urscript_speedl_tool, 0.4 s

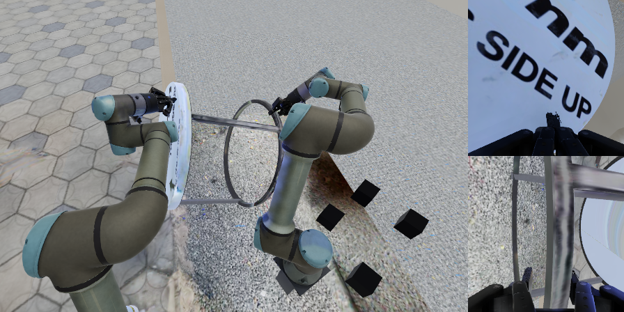R 200 795 924, -69 72 -1, -70 -67 -24, 43. L -255 608 798, 49 46 75, -58 -47 67, 1. Camera 1321, 0 77 63, 100 0 0

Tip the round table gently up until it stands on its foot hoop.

speedl(in_tool([0.001, -0.003, -0.002, 0.00, 0.00, 0.00]), a=5) # right
rq_move(134) # right
speedl(in_tool([-0.001, 0.000, 0.003, 0.00, 0.02, 0.01]), a=5) # left
rq_move(254) # left
